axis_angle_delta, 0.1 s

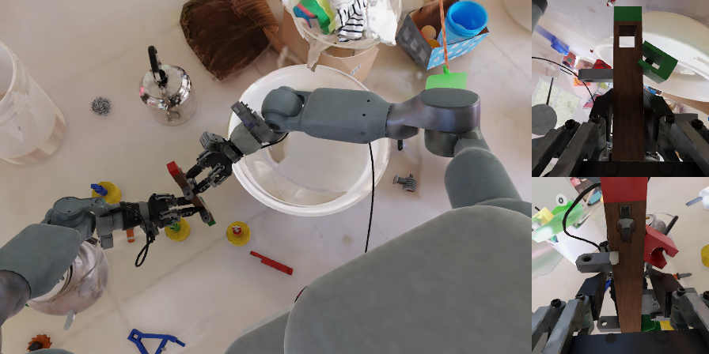R 427 124 319, -17 93 -32, 92 3 -40, 46. L 399 122 251, -16 -90 -40, 92 1 -40, 28. Camera 110 68 1198, 28 -14 -95, -44 -90 0

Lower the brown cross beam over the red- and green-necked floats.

right position: -0.1 0.1 -0.3; rotation: -0.97 0.26 0.04 0.4; gripper: 0.3
left position: 0.0 0.0 0.0; gripper: 0.0
